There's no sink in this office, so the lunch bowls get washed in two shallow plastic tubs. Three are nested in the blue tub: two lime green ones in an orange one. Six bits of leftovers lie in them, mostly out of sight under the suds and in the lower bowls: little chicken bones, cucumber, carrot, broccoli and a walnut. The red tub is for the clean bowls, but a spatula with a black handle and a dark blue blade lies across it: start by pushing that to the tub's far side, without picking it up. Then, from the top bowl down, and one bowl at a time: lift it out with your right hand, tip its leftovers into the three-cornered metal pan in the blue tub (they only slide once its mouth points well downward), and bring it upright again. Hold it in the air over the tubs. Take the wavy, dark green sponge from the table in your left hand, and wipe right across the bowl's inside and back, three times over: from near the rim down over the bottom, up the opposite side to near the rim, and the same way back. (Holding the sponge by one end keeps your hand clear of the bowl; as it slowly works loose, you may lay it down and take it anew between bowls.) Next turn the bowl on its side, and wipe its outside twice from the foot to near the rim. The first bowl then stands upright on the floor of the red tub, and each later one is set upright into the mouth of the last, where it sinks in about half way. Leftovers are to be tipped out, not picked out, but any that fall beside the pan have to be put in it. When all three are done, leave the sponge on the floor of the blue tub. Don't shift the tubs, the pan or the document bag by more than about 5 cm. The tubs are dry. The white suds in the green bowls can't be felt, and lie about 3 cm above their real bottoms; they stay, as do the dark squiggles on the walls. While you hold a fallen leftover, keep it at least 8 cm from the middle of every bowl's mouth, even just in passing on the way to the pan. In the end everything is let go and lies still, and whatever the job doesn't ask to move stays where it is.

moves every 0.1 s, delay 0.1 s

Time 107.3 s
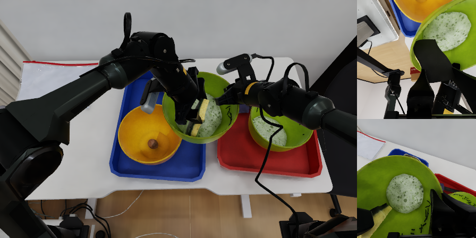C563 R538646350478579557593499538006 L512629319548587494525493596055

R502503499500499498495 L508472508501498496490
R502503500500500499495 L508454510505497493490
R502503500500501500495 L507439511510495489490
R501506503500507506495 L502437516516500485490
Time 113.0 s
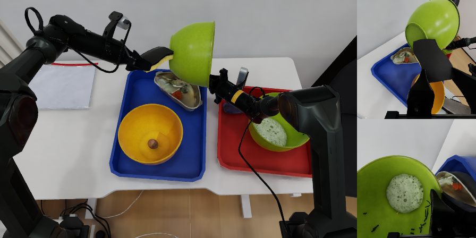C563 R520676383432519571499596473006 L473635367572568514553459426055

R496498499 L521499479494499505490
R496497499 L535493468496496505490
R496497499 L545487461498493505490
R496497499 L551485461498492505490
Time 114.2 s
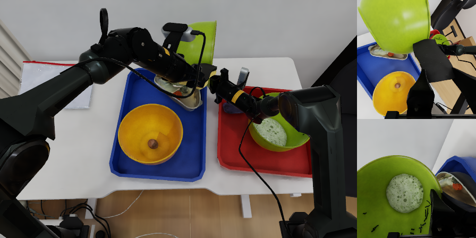C563 R521676383432519571498596473006 L508627345556580521574463444055

L508494497503497500490
R502500501 L485493494
R504500502 L469491490503500500490
R505500503 L459494498503502499490
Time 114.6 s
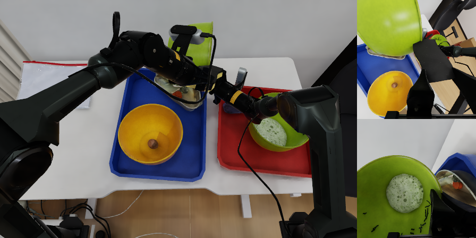C563 R518676382430518569500597475006 L510625341554581522576465445055

R507500504498503501495 L454500507502503498490
R507501504498503501495 L451507515501506497490
R507501504498503501495 L449511517501509496490
R507501504 L447515522500513495490
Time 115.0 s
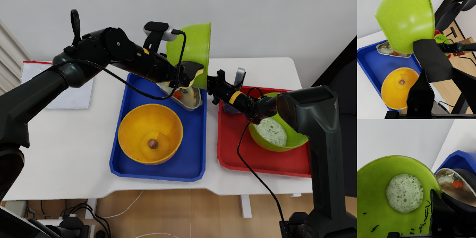C563 R518676381430518569500597475006 L495625345558578523573463442055

R506501503 L446519527500515494490
R504501502 L452523531499515494490
L459523532499515494490
L480520529499512495490
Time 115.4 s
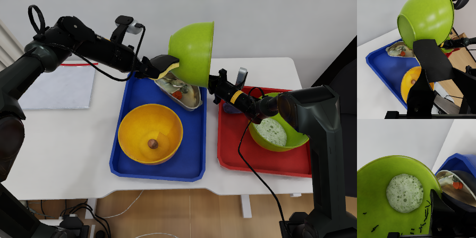C563 R519676382431519570499596474006 L476631357565574516562459433055

L499518525499510497490
L512510511499506498490
L516503498499502499490
R497498499 L527494482499498501490
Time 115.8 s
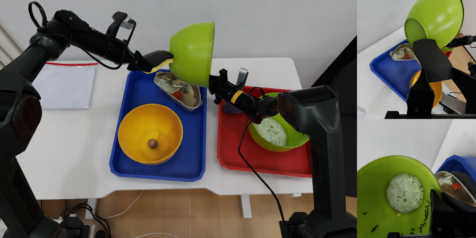C563 R520677383432520571499596473006 L474636365569572511555458428055

R496498498 L538488470498495503490
R496498498 L548484464498492504490
R496498498 L552483462499490505490
R495499497 L549486469499489506490
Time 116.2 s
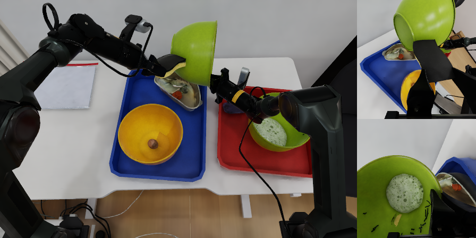C563 R521676383433519572498596472006 L485632357566574514561459432055

R495499497 L545488475500489506490
R495499497 L543491480500491505490
R495499498 L543492483501491504490
R496499498 L544492485501493503490
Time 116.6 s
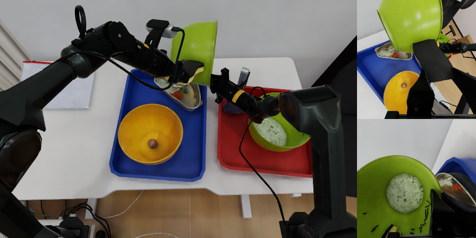C563 R521676383433519572498596472006 L499629349558579519571462441055

R497500498 L544490489502494502490
R498500498 L535492495503496501490
L526495499503497500490
L515498502503498500490
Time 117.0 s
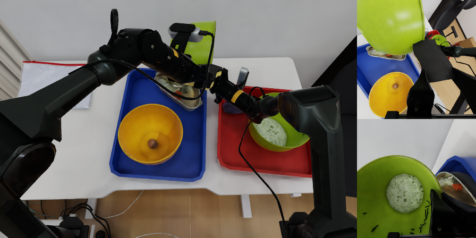C563 R520676383432519571499596473006 L511626344555581522575464445055

L508498504503499500490
L505499505503499500490
L504499505503500500490
L504499505503500500490
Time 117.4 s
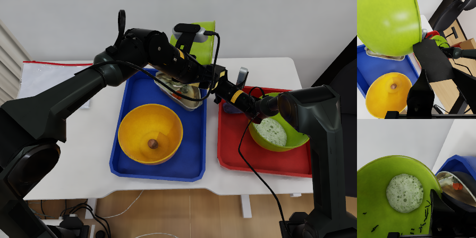C563 R520676383432519571499596473006 L513626344554581522576464446055

L504499505503500500490
L503499504
L502499504
L501499504
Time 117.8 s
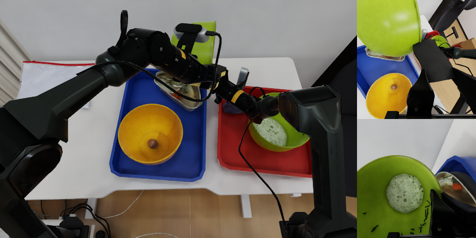C563 R521676383432519571499596473006 L514626344554581523576465445055

L501498503
L500499503
R498500500 L500499503
L500499502
L500499502
L500499502
hold
L498496495
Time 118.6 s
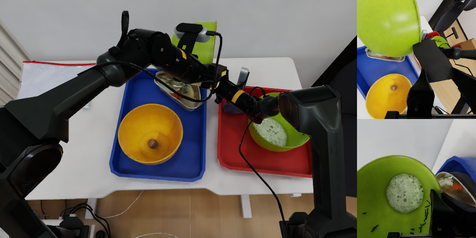C563 R521676383433519571498596473006 L514626344554581524576465445055

L497493489
R500500500501500498495 L494488479
R501500500500501497495 L491483470499499500490
R513499501499505491495 L484486472495496499490
R526500503497510486495 L479493477491493500490
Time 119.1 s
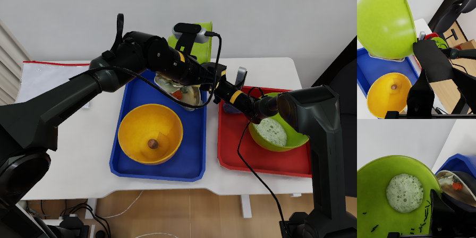C563 R518675382431519570504597477006 L513622341555579527576466445055

R543500503495516477495 L470504485486488500490
R556499504495521472495 L463511491483485501490
R563496500494521468495 L457515497482481501490
R565494496494519467495 L457517499480480500490
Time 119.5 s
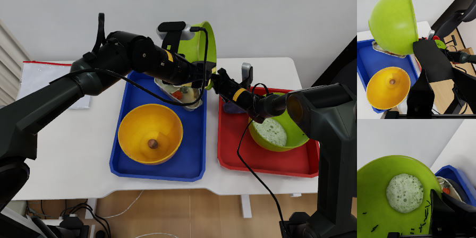C563 R527673381445535576530593479006 L506620341553579530582461458055

R565492491492516467495 L457518501480479499490
R565490488491514468495 L458519502480479499490
R562489486490511471495 L459519502481479499490
R561488484489510474495 L461519502481480498490
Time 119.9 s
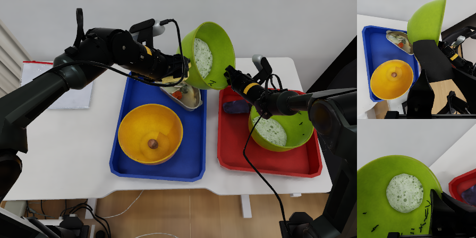C563 R545666378471553580564573475006 L492624346548581532587454485055

R559488483488507477495 L463521501481480498490
R558489482487505480495 L465522501481481498490
R555489482486503483495 L466525501482481497490
R552489482486501485495 L468525501482482497490
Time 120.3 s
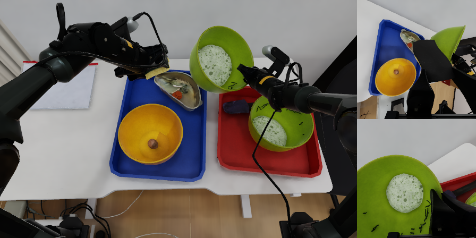C563 R561659374489564576585546474006 L480627352544583535586450511055

R550488483486499488495 L469523501483482497490
R549486485487497489495 L469522502483482496490
R546486485488494492495 L470520503484482495490
R543487484489493495495 L471518503485482495490
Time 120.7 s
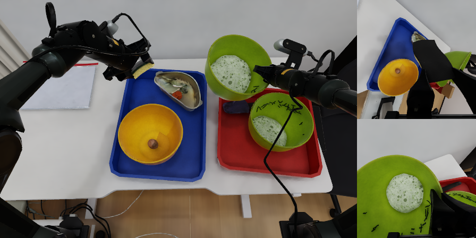C563 R575653370497574568595522480006 L470633357540584536578448534055

R541488484490491496495 L472518503485482495490
R539489484490489498495 L472518503485482494490
R538490484491487499495 L471518503485481493490
R536490484492485500495 L471518503486481493490
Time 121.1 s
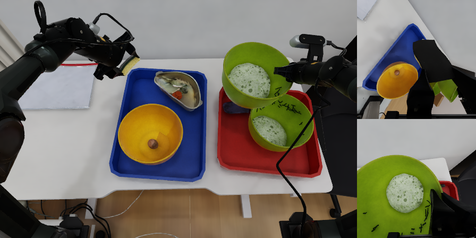C563 R588648367496579561600508497006 L459637363536585538566448554055

R534491483494484502495 L472518503486481493490
R533492483495483503495 L473518504486481493490
R531497483497481505495 L473517504487481492490
R529502483498480506495 L473517503487481491490
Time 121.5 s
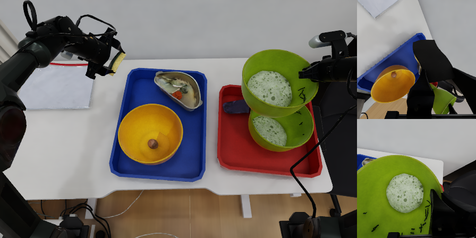C563 R600644364488582556598499522006 L449641369532586540548448571055

R525508484499482508495 L476516501488483491490
R520511485500483509495 L480515500489485492490
R512521489500490510495 L489511495490490493490
R505531492499496511495 L496508492491494495490
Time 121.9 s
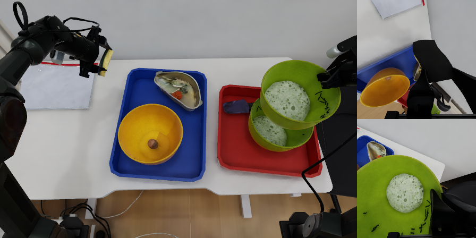C563 R610646362477582553589495546006 L440645374530586542530450581055

R499541495498501511495 L502506489492498496490
R498549495497504511495 L504505486492500497490
R500541496497507511495 L504506485492500497490
R499530496497507510495 L505506484492500497490
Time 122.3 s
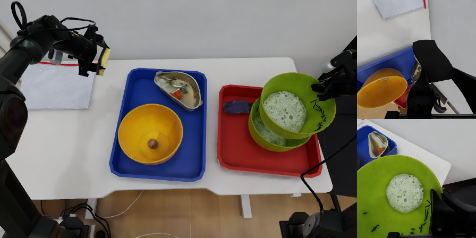C563 R610660361473581551585495553006 L439645375529585543526449582055

R498515496498507511495 L504506484492501497490
R497507496498507511495 L504506484492501497490
R497504496498507511495 L504505486493501498490
R498503496497508510495 L503504489495501498490
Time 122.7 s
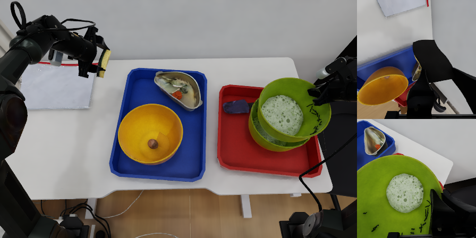C563 R610663361473581552585495553006 L439646373531586540525452584055

R498503496497508510495 L502502493497500499490
R498503496497508511495 L502501496
R498502496497506509495 L501500498
R498501496498504507495
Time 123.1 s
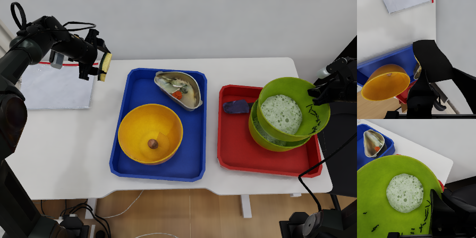C563 R611664361472581552587499549006 L440647371532587537525455586055

R497500497499501505495
R497500499
hold
hold
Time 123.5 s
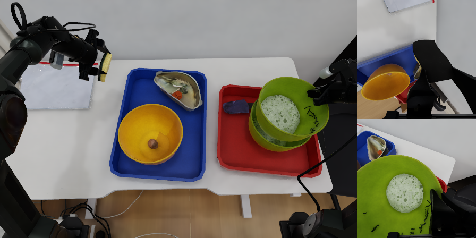C563 R610664360469580552588504547006 L440647371532587537524455586055

hold
hold
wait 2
R501505500
R502511500
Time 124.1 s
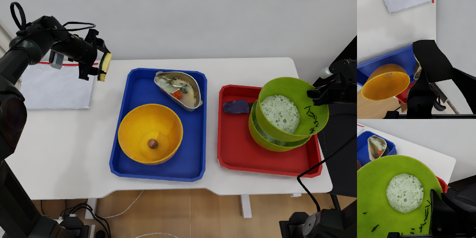C563 R610665360469580552588504547006 L440647371532587537524455586055

R502517500
R503522500
R504520500
R505517500
